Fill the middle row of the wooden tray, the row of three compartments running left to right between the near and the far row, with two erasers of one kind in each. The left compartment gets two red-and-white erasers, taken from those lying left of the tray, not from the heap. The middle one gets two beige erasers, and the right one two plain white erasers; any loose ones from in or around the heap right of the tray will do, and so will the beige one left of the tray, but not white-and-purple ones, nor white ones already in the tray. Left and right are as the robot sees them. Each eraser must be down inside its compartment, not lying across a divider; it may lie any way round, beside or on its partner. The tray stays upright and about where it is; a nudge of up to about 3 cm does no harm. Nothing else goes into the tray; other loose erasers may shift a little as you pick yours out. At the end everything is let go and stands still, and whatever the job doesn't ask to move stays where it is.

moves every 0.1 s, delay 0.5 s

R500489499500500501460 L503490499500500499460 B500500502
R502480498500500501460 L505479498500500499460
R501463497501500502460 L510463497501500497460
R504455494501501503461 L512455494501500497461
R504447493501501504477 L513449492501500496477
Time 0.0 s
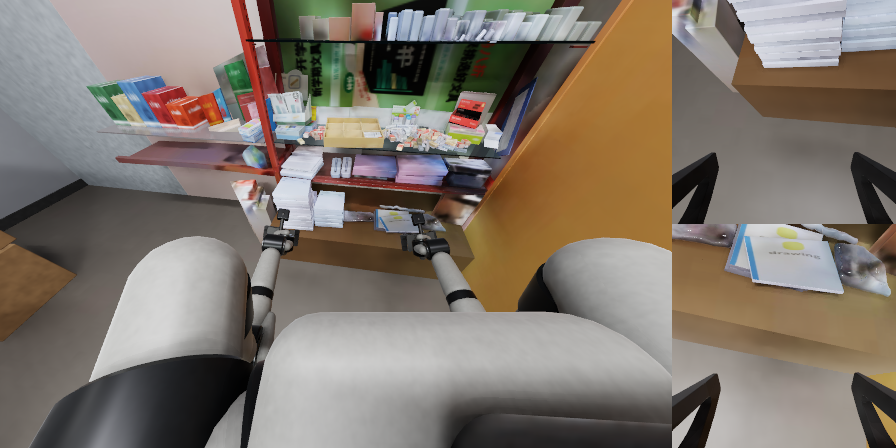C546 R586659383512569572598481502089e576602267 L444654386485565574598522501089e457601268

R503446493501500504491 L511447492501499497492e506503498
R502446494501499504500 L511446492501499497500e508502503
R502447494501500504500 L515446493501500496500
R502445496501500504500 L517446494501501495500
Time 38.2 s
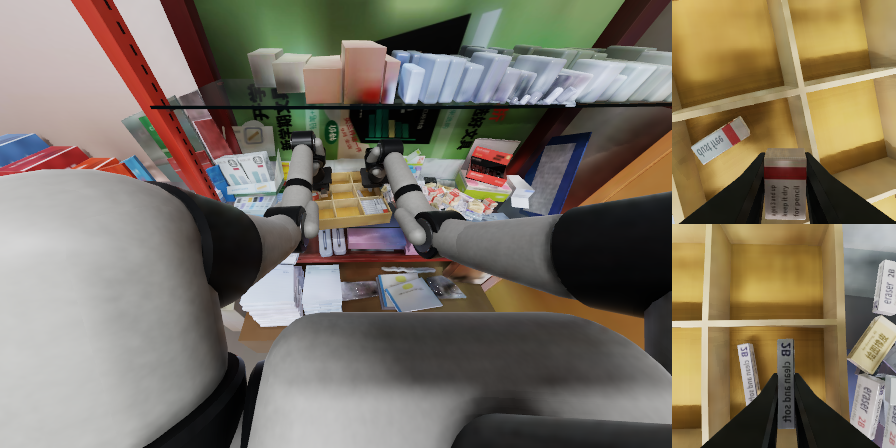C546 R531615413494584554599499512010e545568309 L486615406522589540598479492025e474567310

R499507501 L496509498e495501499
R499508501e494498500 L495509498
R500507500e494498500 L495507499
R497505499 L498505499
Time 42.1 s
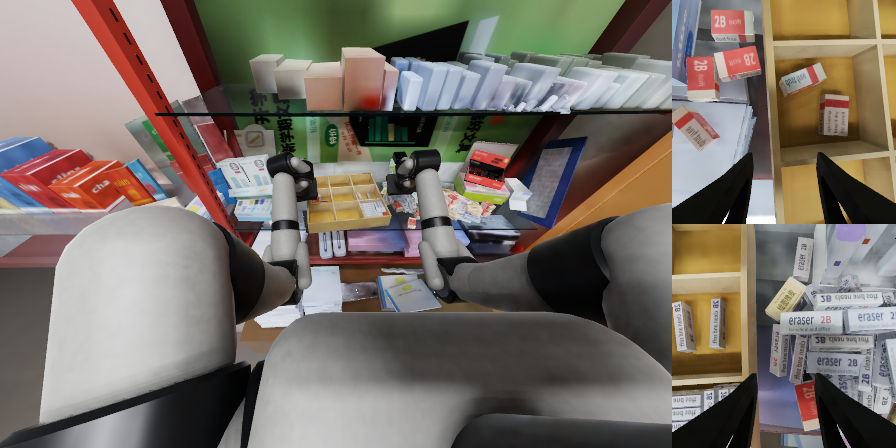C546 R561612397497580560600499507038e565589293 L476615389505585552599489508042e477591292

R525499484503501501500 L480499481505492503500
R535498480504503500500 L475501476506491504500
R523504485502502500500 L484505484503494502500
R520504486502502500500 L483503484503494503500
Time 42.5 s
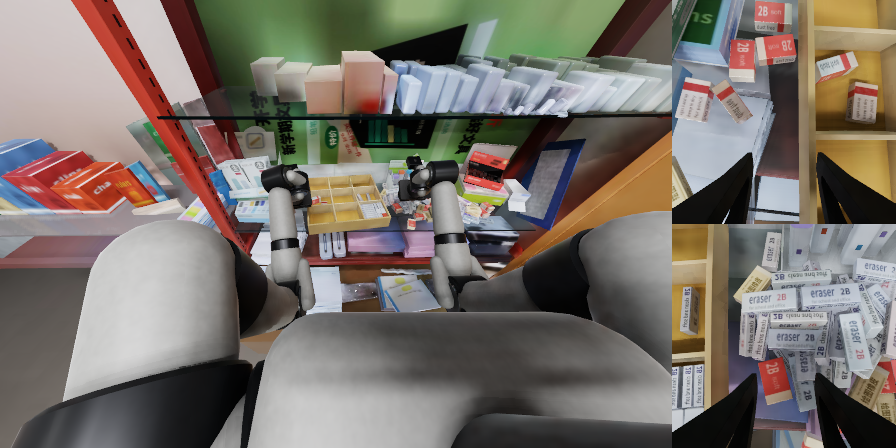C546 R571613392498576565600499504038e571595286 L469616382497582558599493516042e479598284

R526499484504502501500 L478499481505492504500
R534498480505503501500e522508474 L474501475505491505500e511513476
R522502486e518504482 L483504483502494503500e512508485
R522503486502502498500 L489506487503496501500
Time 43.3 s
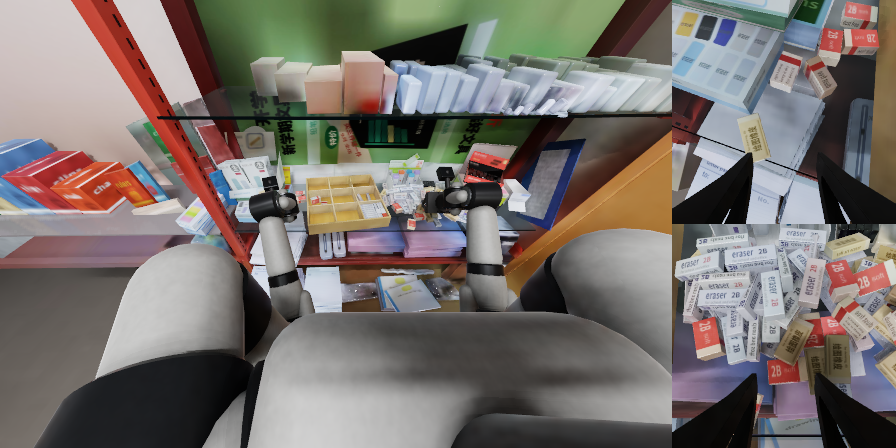C546 R590613379499571571600502500038e581602271 L453616367476573564594500535042e483607269

R505504504e503500499 L495507500e507502497
R506507506 L500510502
R508509506 L500513503
R507506504e502500501 L498511501e499502497
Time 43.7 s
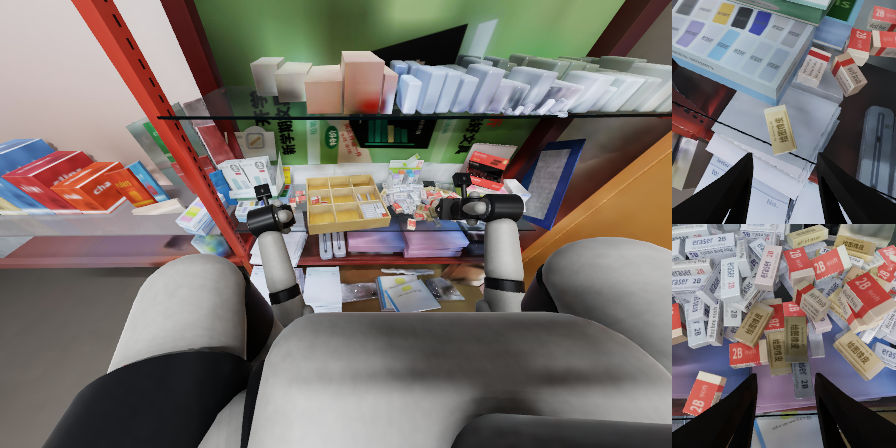C546 R599614373500567574600502498038e585603265 L449618363471569567591499540042e486609263

R505502505 L499510501500500500500
R503500505 L499506501
R501502506 L500508501
R499503506 L500507503
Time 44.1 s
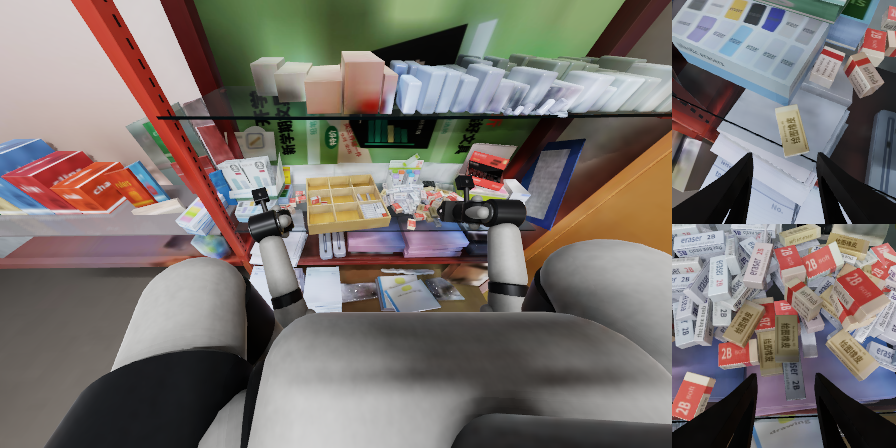C546 R601617375501566575600503497038e586603263 L447620364469567568591499542042e487610262

R498502507 L500507504
R498502507 L500506505
R498502508 L500504505
R500501506 L500502504
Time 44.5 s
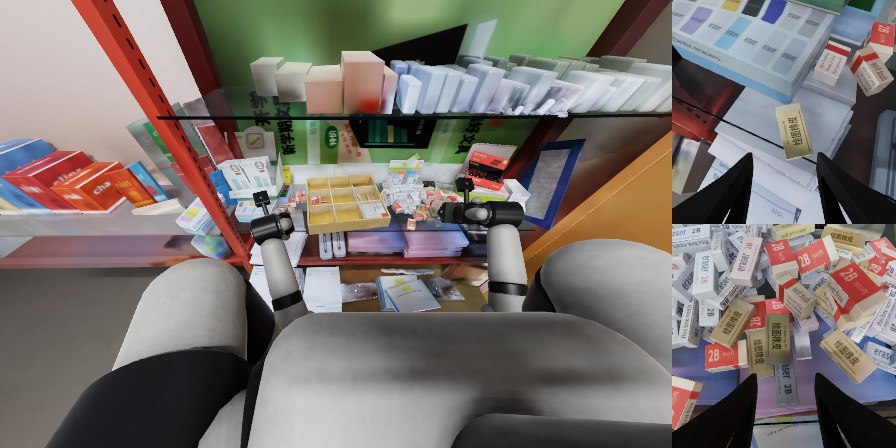C546 R602618376501566575600503497038e586603264 L446623365469567568591499542042e487610261

R502499503 L499499503
R502497502 L499499502
R502498502 L499499501
R502498502
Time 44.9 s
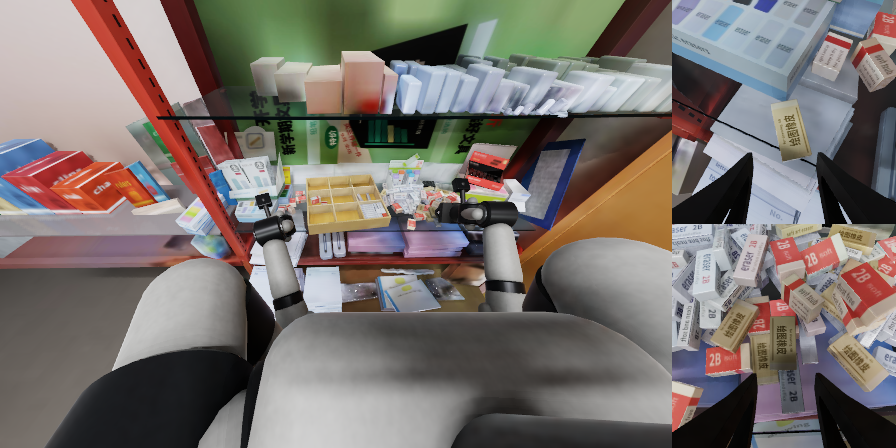C546 R600620378500566575600502498038e586602264 L447626366469567567591500542042e487610261

R502498502
R501498501
hold
hold
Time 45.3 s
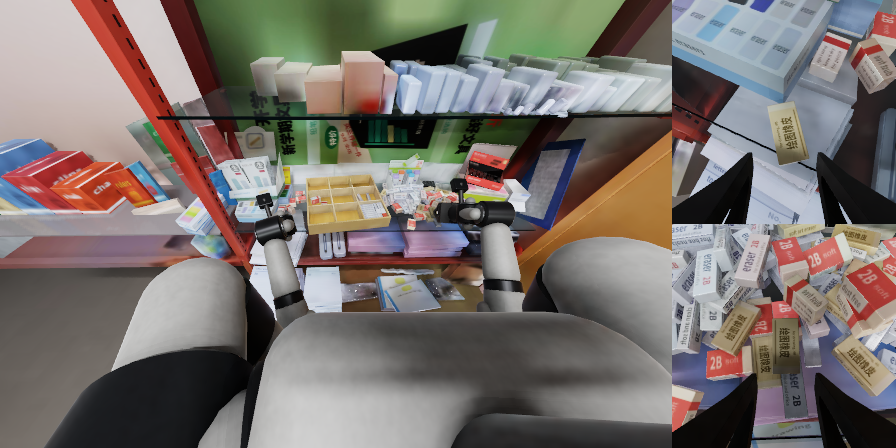C546 R600620379501566575600502497038e585602265 L447626367470567568591499542042e487610262

hold
R499506508502500501500 L499504505
R498514515502499502500 L499508510498500500500
R497518517 L499510511
R498515517 L497507511e510495510
R497508516 L496507509e512495508
R497507512 L500507508
R498503507 L501503505
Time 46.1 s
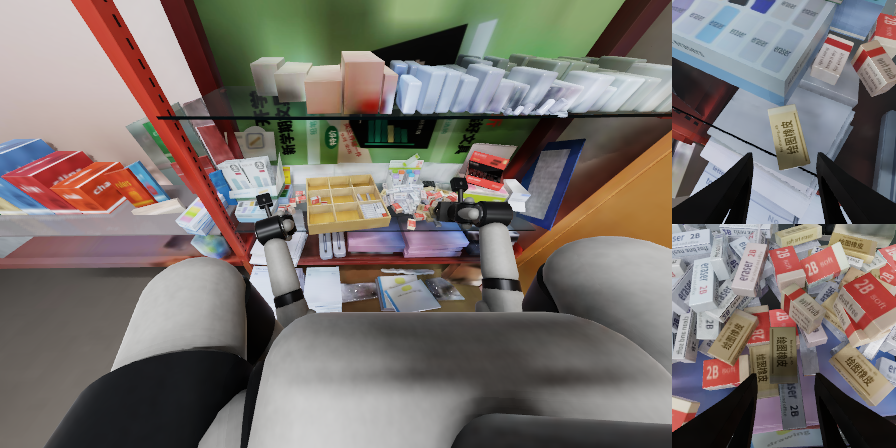C546 R600623382501565576600503497038e585602267 L447629368469568567591500542042e488609263

R499500503 L500500502
R499499501501499501461 L502499502501501500460
R499499500500499501461 L502499502501501500460
R500501499500500501475 L502500501500501500472
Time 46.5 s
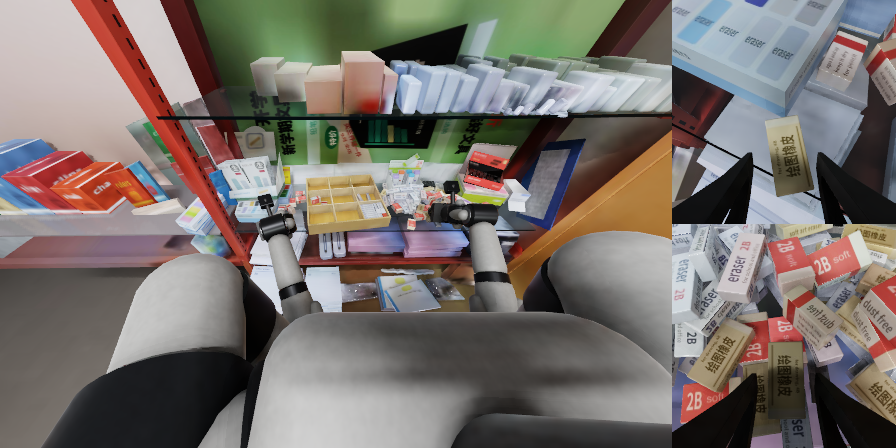C546 R600628388500565576600503497039e584601270 L445632372468569566590501543042e490608266

R500501499500500501479 L502501500499501500478
R500501499500500500479 L502501500500501500478
R499500499499499500479 L501500500500501500478
R501493499 L501492499
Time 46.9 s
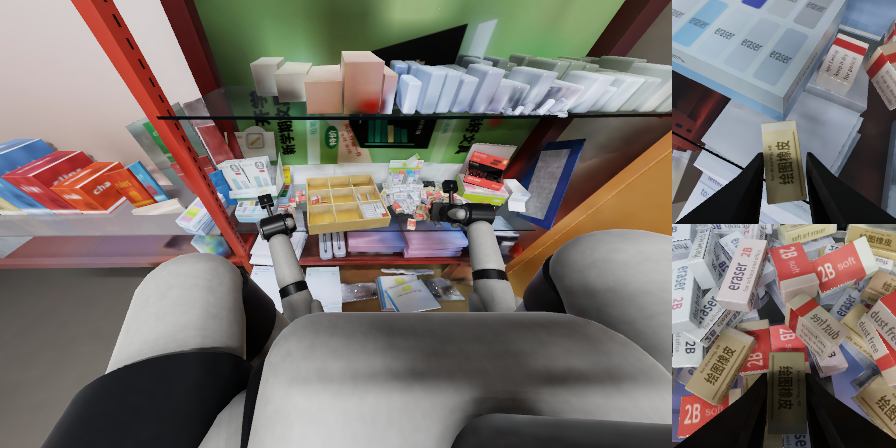C546 R600628389500564577600503498022e584600271 L445632372468568566590501543023e490607267

R502485499 L500483498
R501472500 L501469492e504498502
R502458502 L500457488e503498502
R501456504 L502459489
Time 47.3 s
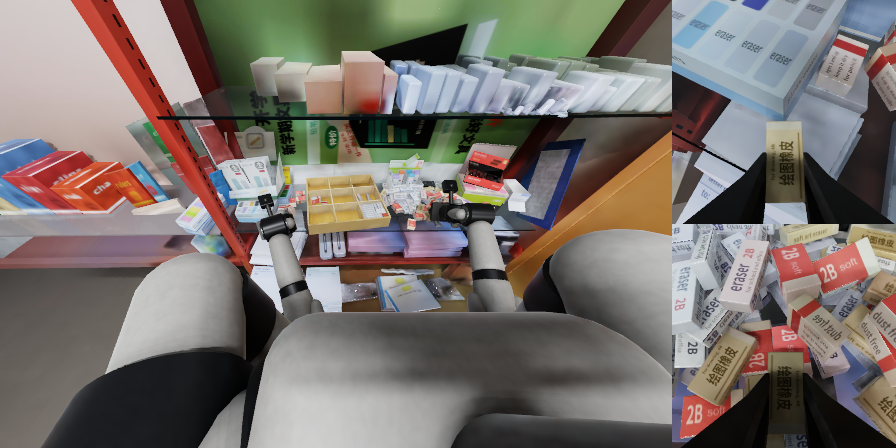C546 R599628389499564577600504498021e584600271 L445632372468568566590501543023e490607267

R501463503 L501469490
R501481501 L499482494
R502491500 L498491499
R501496500 L499497500
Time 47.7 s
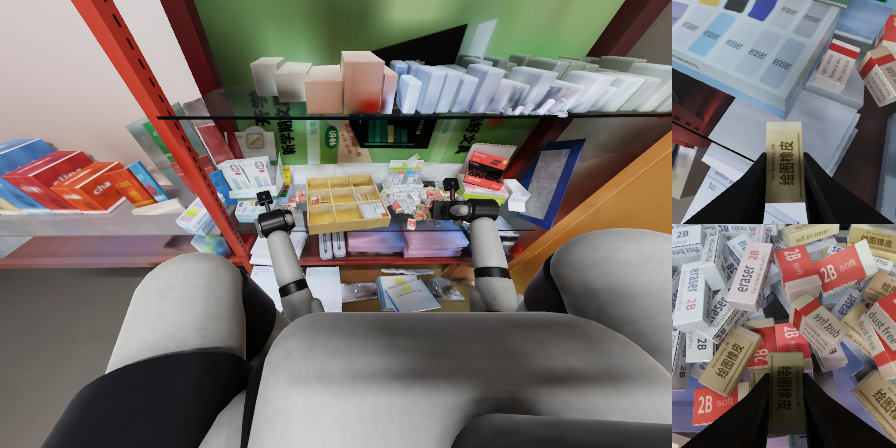C546 R599621388499566575600504498021e585599272 L445622369469569566591501542023e490607267

R501496500 L499498499
R501496500 L499498499
R501496500 L499498500
R501496500 L499498500
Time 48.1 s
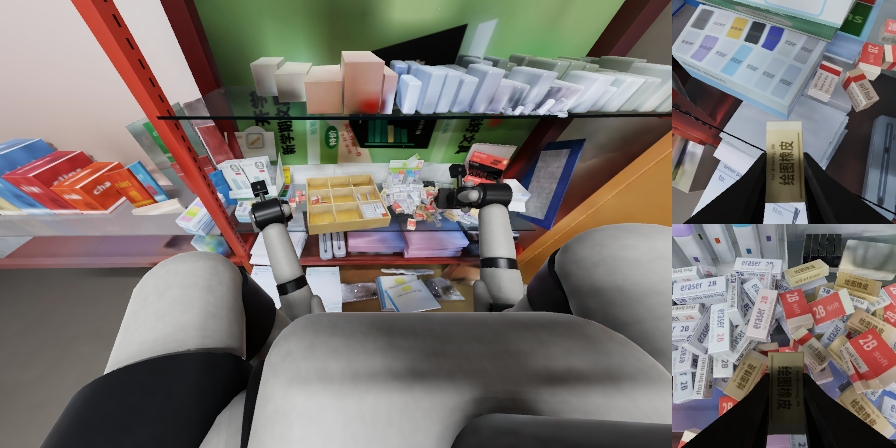C546 R599613389498565576600504499021e586597275 L446615367469568566591500542023e490607268

R501497500
R501498500
hold
hold
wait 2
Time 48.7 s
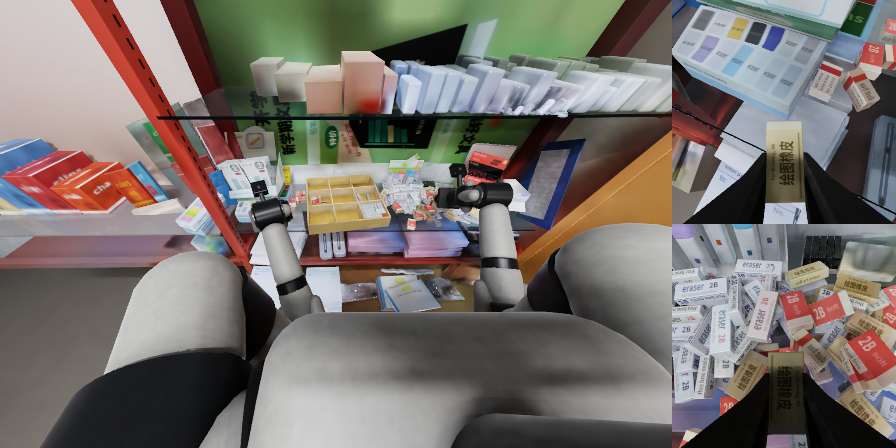C546 R599612389498565576600504499021e586597275 L446615367469568566591501542023e490607268

R490499502500499501504
R480499504
R468499507499497501500
R459499509499495501500
R464498509499496501500
R465500508499496501500
R463501508498496501500
R461503507498496501500
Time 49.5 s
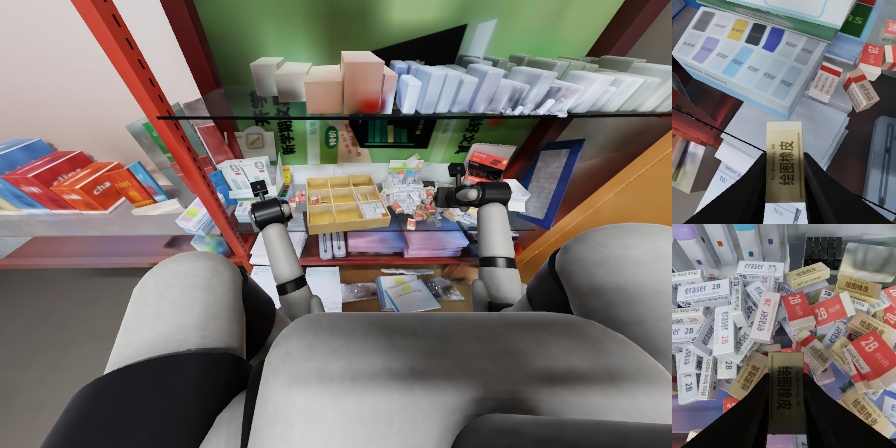C546 R594612390497565576600505500021e584597276 L446615367469568566591501542023e489607268

R476501505
R475501505499497501500
R470502507498497501500
R461502508498495501500
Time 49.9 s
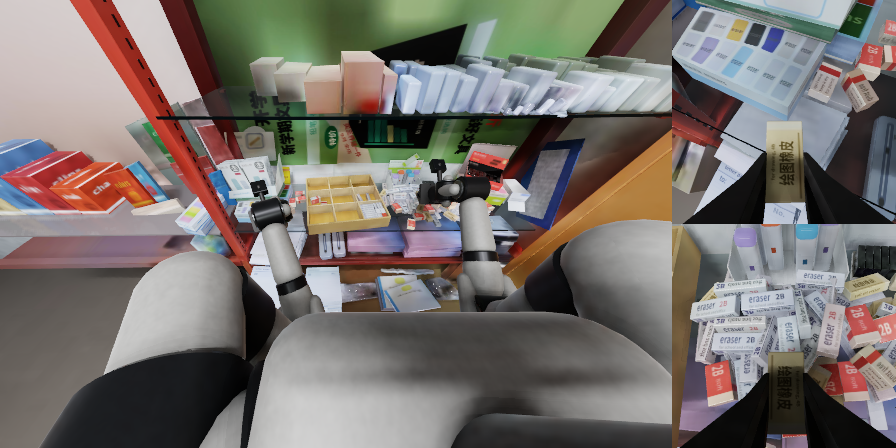C546 R579611393492566575600506506021e580597279 L446615367469568566591501542023e489607268

R473500505499497501500
R476500505499498500500
R470502506498497500500
R458502508498495501500
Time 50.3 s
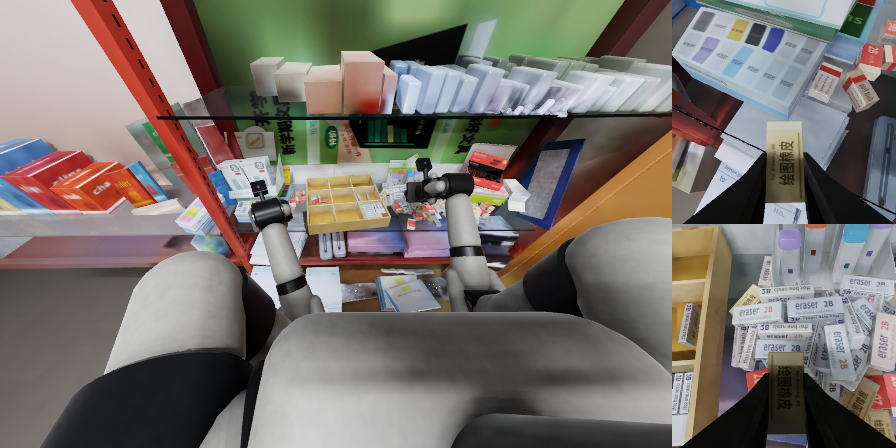C546 R569612395488567573599507509021e575597282 L446615367469568566591501542023e489607268

R473499506499497501500
R476500505499497501500
R469502506498496500500
R460503508498495500500
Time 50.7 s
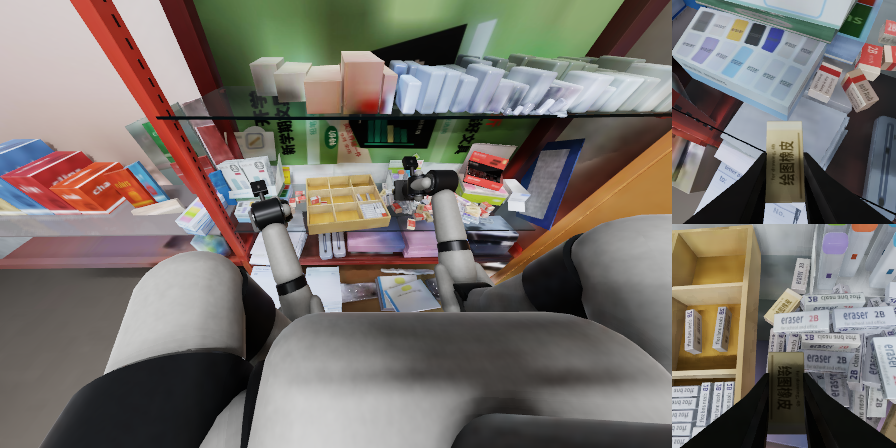C546 R558612397485568572599508514021e571595285 L446615367469568566591501542023e489607268

R471498506500496501500
R475497506500497501500
R470501507499496500500
R459502508498495501500
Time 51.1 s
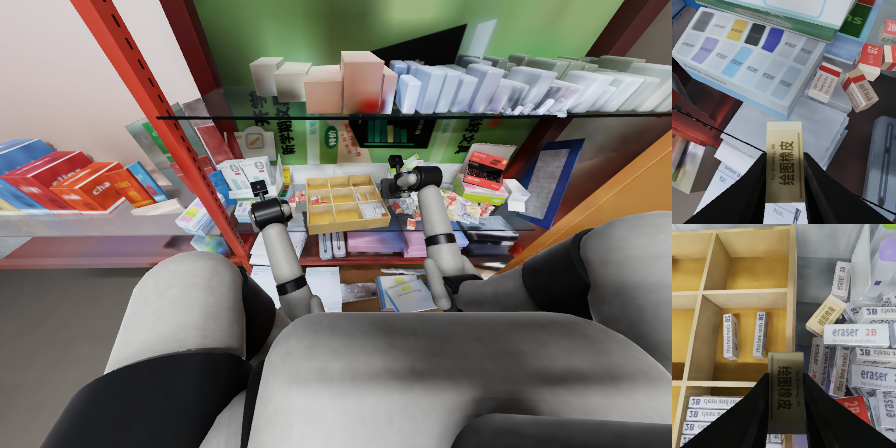C546 R547613399481570569598509518021e566593289 L446615367469568566591501542023e489607268

R471497505499496501500
R474497506500497500500
R469501507499496500500
R459503507498494501500
